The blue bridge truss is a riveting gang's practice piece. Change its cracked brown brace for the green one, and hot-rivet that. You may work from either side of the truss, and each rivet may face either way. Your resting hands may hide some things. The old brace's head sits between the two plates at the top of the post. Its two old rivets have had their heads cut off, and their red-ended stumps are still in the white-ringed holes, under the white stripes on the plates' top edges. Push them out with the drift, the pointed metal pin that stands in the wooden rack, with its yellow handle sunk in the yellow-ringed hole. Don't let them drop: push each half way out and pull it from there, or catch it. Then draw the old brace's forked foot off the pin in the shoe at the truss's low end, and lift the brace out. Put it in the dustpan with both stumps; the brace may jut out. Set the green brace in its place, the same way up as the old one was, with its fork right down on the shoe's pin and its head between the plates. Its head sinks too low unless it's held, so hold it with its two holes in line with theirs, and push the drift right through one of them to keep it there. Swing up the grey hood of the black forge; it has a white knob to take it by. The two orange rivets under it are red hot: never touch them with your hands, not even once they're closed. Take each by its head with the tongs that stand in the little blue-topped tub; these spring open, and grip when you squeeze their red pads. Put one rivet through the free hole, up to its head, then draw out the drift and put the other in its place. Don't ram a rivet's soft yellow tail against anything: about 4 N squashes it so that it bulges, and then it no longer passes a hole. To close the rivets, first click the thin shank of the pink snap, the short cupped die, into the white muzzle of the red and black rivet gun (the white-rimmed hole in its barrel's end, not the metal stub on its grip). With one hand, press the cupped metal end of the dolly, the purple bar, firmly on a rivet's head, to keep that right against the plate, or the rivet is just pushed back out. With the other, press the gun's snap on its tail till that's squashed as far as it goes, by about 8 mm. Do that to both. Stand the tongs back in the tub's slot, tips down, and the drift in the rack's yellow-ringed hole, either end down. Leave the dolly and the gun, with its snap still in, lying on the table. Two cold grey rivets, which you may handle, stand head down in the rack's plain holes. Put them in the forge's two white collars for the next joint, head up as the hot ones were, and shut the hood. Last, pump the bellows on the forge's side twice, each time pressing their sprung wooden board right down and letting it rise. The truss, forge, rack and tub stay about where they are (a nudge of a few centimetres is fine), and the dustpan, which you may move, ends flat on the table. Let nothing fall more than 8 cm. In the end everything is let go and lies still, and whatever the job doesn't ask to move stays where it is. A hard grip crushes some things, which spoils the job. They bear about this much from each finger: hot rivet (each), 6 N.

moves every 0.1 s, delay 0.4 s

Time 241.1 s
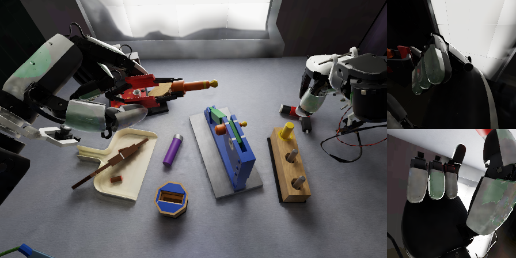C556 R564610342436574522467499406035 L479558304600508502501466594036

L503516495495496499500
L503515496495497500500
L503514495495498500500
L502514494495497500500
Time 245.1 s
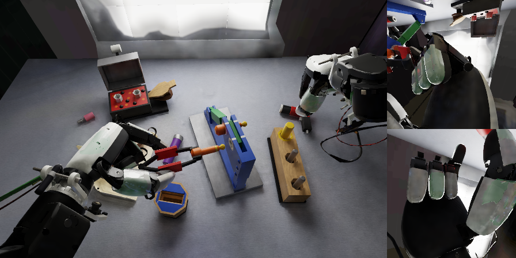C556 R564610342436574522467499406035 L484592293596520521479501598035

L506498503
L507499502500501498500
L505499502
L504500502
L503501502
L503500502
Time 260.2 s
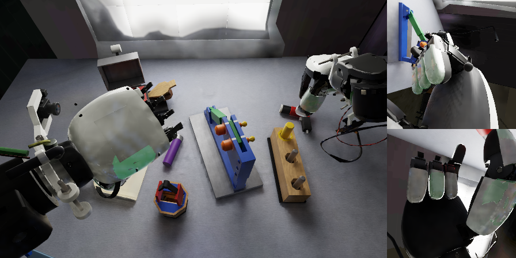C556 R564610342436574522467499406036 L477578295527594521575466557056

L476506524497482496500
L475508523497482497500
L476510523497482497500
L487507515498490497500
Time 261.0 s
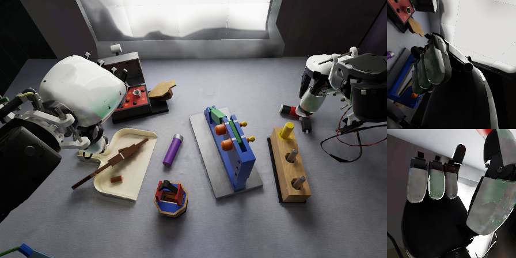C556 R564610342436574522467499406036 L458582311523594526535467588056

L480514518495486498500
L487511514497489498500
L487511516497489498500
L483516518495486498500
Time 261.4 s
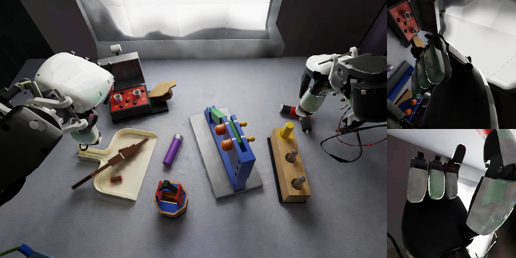C556 R564610342436574522467499406036 L450586317520594526519471594056

L488513515496490498500
L489512518497490498500
L485518520494486497500
L490514515496490497500
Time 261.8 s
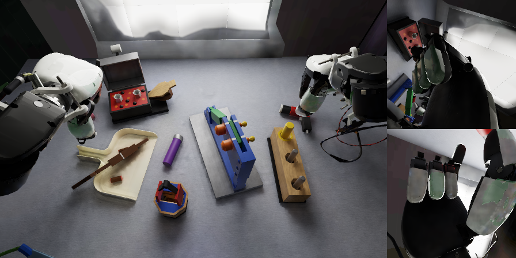C556 R564610342436574522467499406036 L443591322518596523501477597056

L492513519497490497500
L489518521494486496500
L494514517496490497500
L496512519498491497500
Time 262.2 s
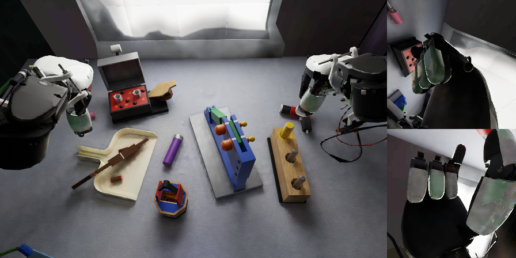C556 R564610342436574522467499406036 L435597328516597519483484597056

L495513517497490497500
L495514518496490497500
L498508513498495498500
L501507512499495497500
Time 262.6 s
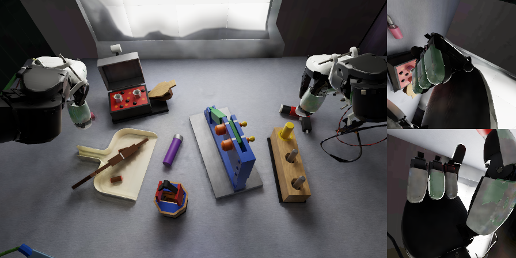C556 R564610342436574522467499406036 L431602333517597516469490594056

L500507510499495497500
L500507510499495498500
L499506509499496498500
L500505508499496498500
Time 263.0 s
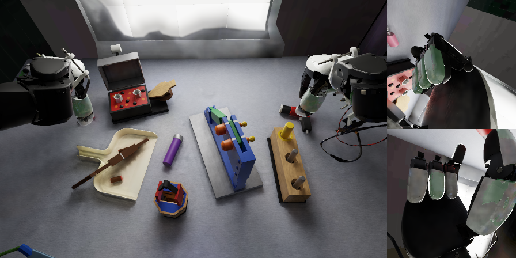C556 R564610342436574522467499406036 L428606339518597514457495590056

L500504508499496499500
L500504508499496499500
L501505508499497498500
L502503505
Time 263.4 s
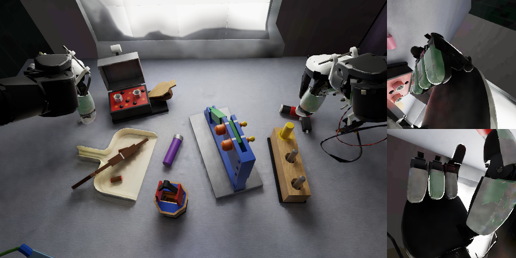C556 R564610342436574522467499406036 L427608341520597513451498587056

L502501503
L503500501
L502500501
hold
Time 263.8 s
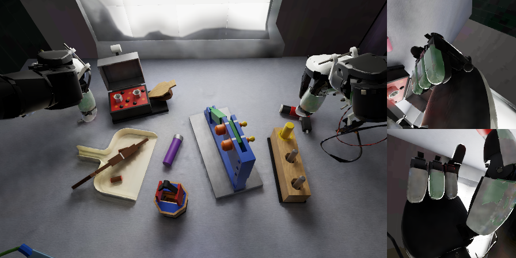C556 R564610342436574522467499406036 L426610344521597513447500585056

hold
R499504501499499500500 L501504500500500500479
R497507501499498500500 L501508500500499500479
R497509501498498501500 L500510500500499500486
R496510500497498501500 L499510499500500500495
R496509501498498500500 L499509499
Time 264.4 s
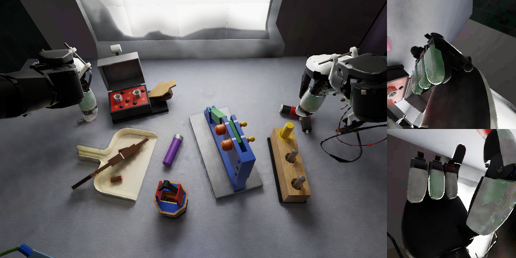C556 R564610342436574522467499406036 L426610344521597513447500585055

R496508501498498500500 L498508499499499501500
R496507499 L498507499
R497506499 L499507499
R498506500 L499507498
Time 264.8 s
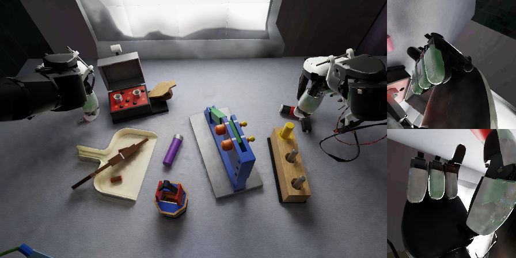C556 R563613343436574519468497405036 L427613345522596514446501584039

R498506500 L499507498
R498506500 L498507499
R497506499 L498507499
R497506499 L499505499
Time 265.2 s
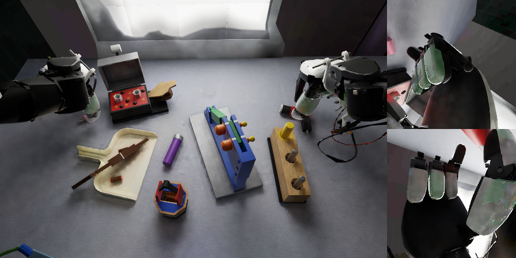C556 R563615343435574517470496405036 L427615345522597513446501584039

R497506499 L499505499
R498506499 L499506499
R499506499 L498507499
R498506499 L498507499
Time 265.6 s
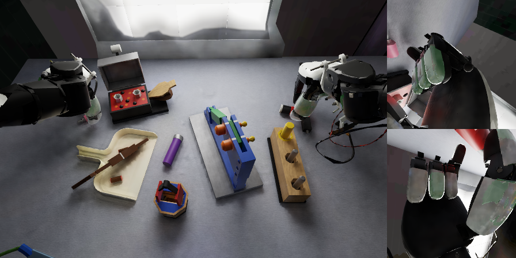C556 R562617343435574517470496405036 L426617344522597513445501584039

R498506499 L498506499
R498504499 L499504499
R499503499 L499503499
L499502499
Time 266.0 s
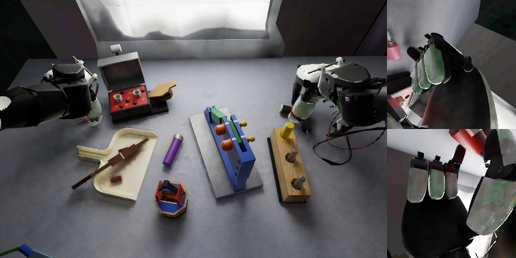C556 R562618343435574517470496405036 L426618344522597513445501584039

L499502499
L498501499
L499501499
L499501499
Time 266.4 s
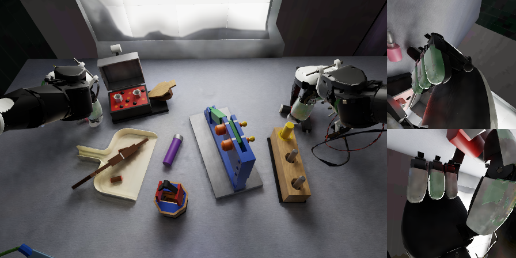C556 R561619343435574517470495405036 L426619344522597513445501584039

L499501499
L499501499
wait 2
R500502500499500500462 L499503499500500500463
R501503500498500501462 L498504499500499500463
R500502500498500501477 L499504499500499500477
R500501500499500500480 L501502500500499500486
R500502499499500500480 L502502499500500500486
R500502499500500500480 L503502499500500499486
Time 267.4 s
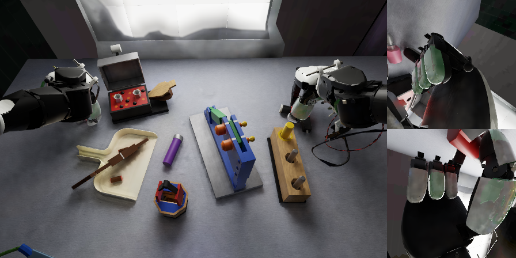C556 R561620343435574517470495405025 L426620344521597513446500584022

L503502499
R501502499 L501501499
R500502499
L501501499
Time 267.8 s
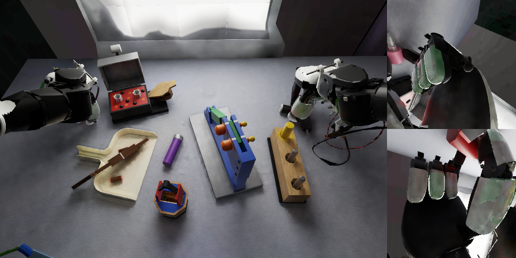C556 R562620344435574516470494405023 L425620344520597514445499583017

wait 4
L501495499
L501489499
L501484501
L500479504502500499490
L500476506503500499490
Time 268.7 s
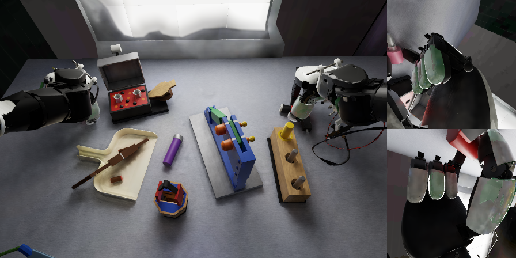C556 R562620344434574516470494405023 L425620344521597514445499583017

L496474505503500500490
L495479505503499500490
L499480503507500496490
L503481501509501493490
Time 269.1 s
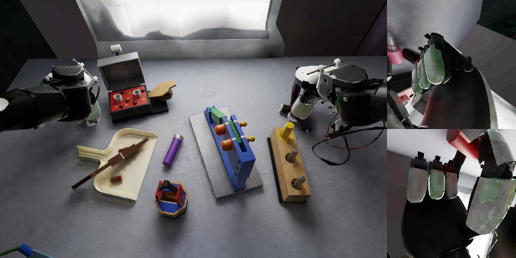C556 R562620344434574516470494405023 L427618342522597511446503584017

L500482498508502494490
L498482497507502495490
L498482495507502495490
L500481495508502494490
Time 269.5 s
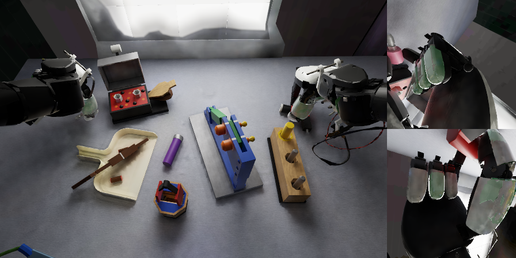C556 R562620344434574516470494405023 L428613343527595516446501584017

L500483495507502495490
L499483494506503496490
L500483494505503495490
L501483493505502495490
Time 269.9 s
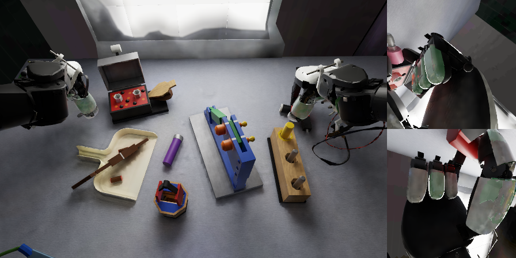C556 R562620344434574516470494405023 L431608341538589524448499585017

L501483494506502496490
L501484494505502496490
L501484493504502496490
L502484493505502496490
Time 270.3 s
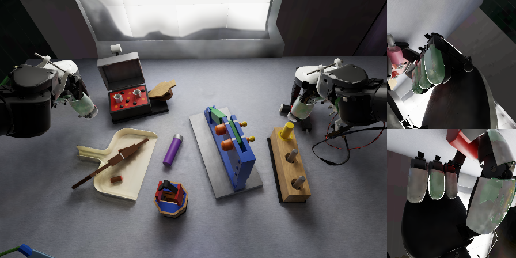C556 R562620344434574516470494405023 L434604338547584528451499587017

L502484493505503496490
L502485492504503497490
L502485493504502497490
L503484493504502496490
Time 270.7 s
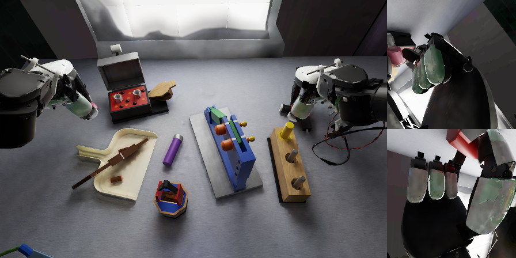C556 R562620344434574516470494405023 L437600334555578531453498588017

L501488497503502498490
R501479497500500501490 L508480488505504494490
R501456496501500502490 L518470478507507488490
R498440492506500510490 L522465468507510487490
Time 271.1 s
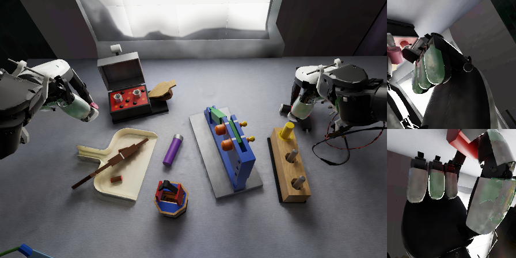C556 R562620344434574516470494405023 L439597331560573532455498590017

R499435489511500516490 L519463467507510488490
R500441479511499516490 L517462471507509489490
R498445474510498515490 L517462474507510490490
R492448471509497515490 L518462480508511490490
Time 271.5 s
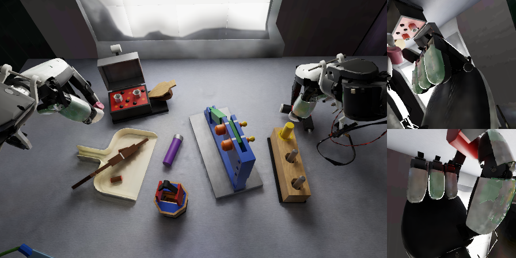C556 R559613341432572514472492404023 L448590324574560530463499593017

R487451469508497515490 L517463485509511490490
R483454469508497515490 L515464492509510489490
R479456469508496515490 L514466495509511489490
R485469477505496510490 L509475499507508493490
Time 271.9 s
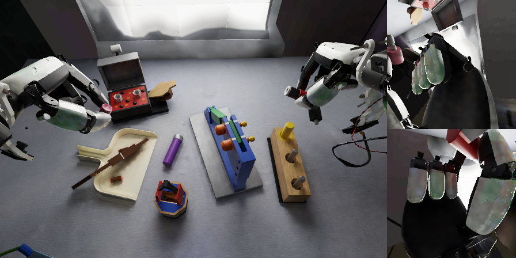C556 R556595334419555520474498403023 L457579314587544523475500597017

R493480486503498505490 L503484502506505497490
R496484492503500504490 L502487503505503497490
R495484494503500505490 L503487502505503497490
R492485493503499505490 L505488501504504497490
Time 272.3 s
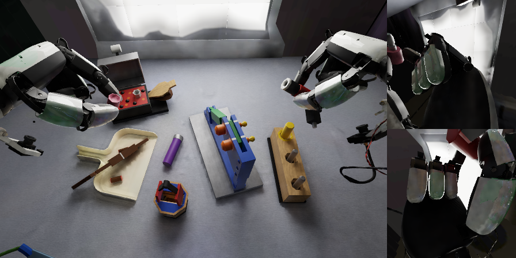C556 R546578321407533519481501402023 L466566307597524510491494599017

R492486493503498505490 L505488501504504497490
R492486492503499505490 L505488502504504496490
R496489495502499503490 L504489502504503497490
R495489495502499504490 L504489502504503497490
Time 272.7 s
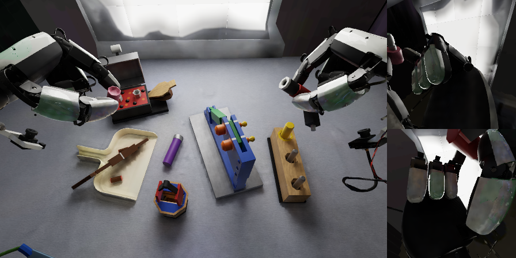C556 R543574317405527518482502402023 L468562307598519506495492600017

R494488495502499505490 L505488501504504496490
R492488493502499504490 L505487501504504496490
R491487493502499505490 L505488501504504497490
R491486493503498505490 L505488501504504497490
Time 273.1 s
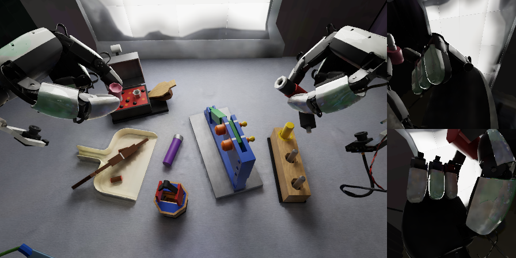C556 R539570315403521516485503401023 L469560307599515503499490600017

R491487493503498505490 L505487501504505496490
R492487493502499505490 L505487501504505496490
R495490495502499503490 L503489501504503497490
R493489495502499504490 L503489501504503497490
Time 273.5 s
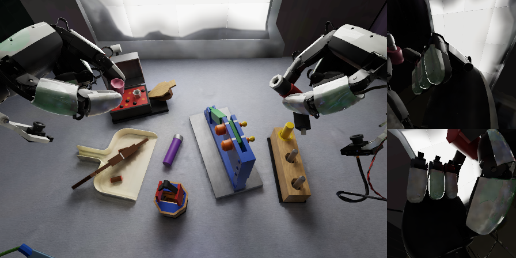C556 R536567312402515514487503401023 L471557306599510498503489599017

R492489496502499505490 L504489500503504496490
R489488494502498505490 L504488500503504496490
R489489494502497505490 L504487500504504496490
R488488493502497506490 L504487500504505496490
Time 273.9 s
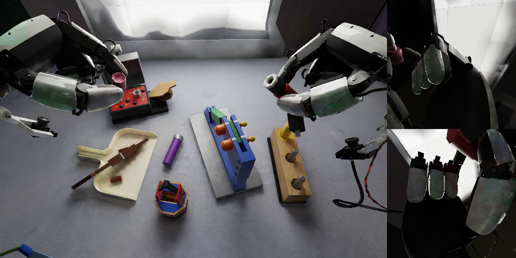C556 R532565309401510512489504401023 L472555306600506494506487599017

R488489494502498505490 L504487500504505496490
R488489493502498505490 L504488501504504496490
R487489494502497506490 L504488500504504496490
R487490494502497506490 L505488499504505496490
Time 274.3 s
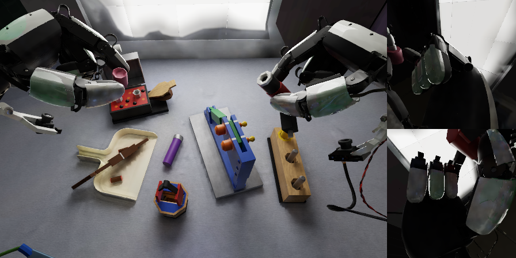C556 R528561307400502509491505400023 L474551305599500489511486598017

R487490495502497505490 L505487498504506495490
R486490495502497505490 L504487499503505495490
R485489495502497506490 L503488499503505496490
R485489495502497506490 L504487499504505496490
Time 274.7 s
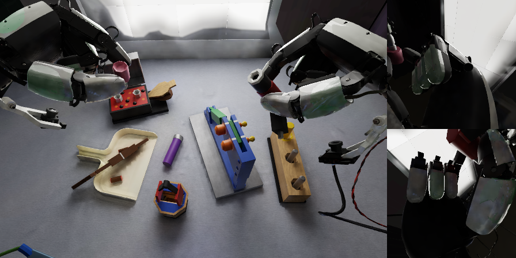C556 R524558305400495505494505400023 L475549305599495484515484597017

R489491496502497505490 L503489499504504496490
R488492497502497505490 L503489499503504496490
R487492498502498505490 L503489498503505496490
R485492498502497506490 L503488498503505496490
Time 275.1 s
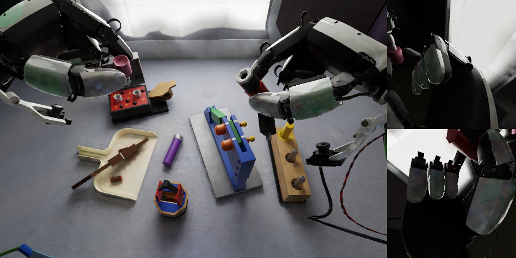C556 R519556303401489502498506400023 L476545304597490478520482596017

R485491498502497506490 L503488498503505496490
R485492499503497505490 L503488497503506496490
R485492499502497506490 L503487497503506495490
R489493500502498505490 L502490499503504497490
